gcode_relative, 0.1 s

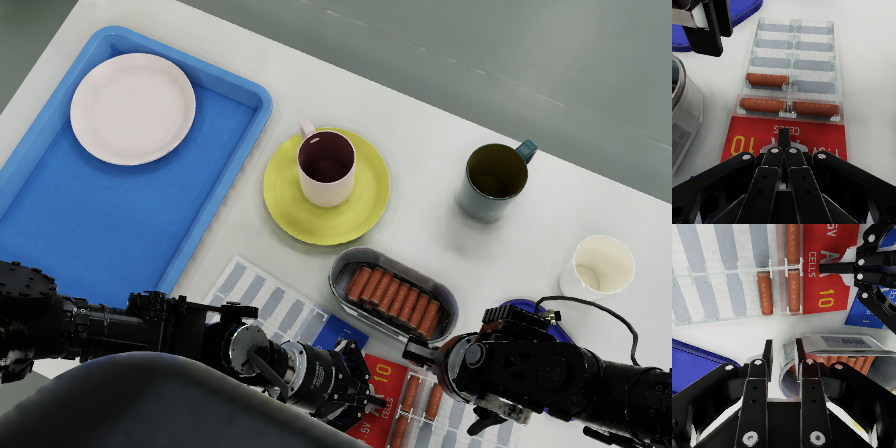R 285 -89 80, 9 15 -98, -7 99 15, 24. L 218 -31 18, 15 -69 -71, -98 -21 0, 0. Camera 112 -23 1000, 30 14 -95, 42 -91 0

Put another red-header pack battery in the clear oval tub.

T1 G91 G1 X-6.3 Y-2.5 Z-14.9 A0.0 B0.3 C0.5 S24.2
